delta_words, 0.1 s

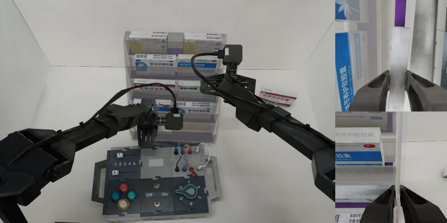R 169 635 467, 3 71 70, 100 -1 -4, 4. L -54 757 369, 15 95 29, -6 30 -95, 17. Camera 862, 0 87 50, 100 0 0

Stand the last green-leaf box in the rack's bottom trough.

R right 1 down 5 near 2 tipnear 1 close 4 L left 5 down 1 away 3 ccw 1 close 5
